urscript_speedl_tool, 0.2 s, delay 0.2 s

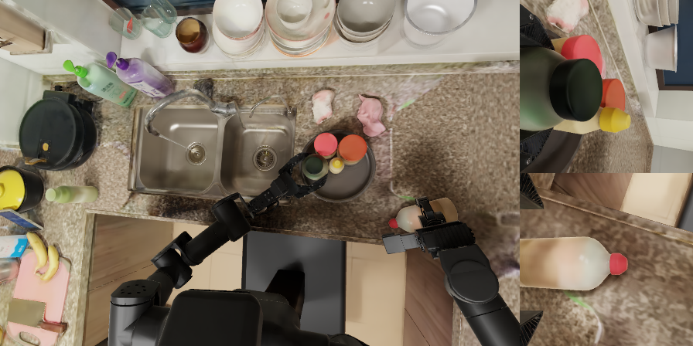R 283 926 -84, 16 99 5, -28 0 96, 107. L -23 928 86, 77 33 55, 58 0 -82, 83. Camera 1019, -23 97 6, 97 23 0

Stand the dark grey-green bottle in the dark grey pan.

speedl(in_tool([0.000, 0.000, 0.000, 0.00, 0.00, 0.00]), a=5) # right
rq_move(4) # right
speedl(in_tool([0.000, 0.000, 0.000, 0.00, 0.00, 0.00]), a=5) # left
rq_move(157) # left
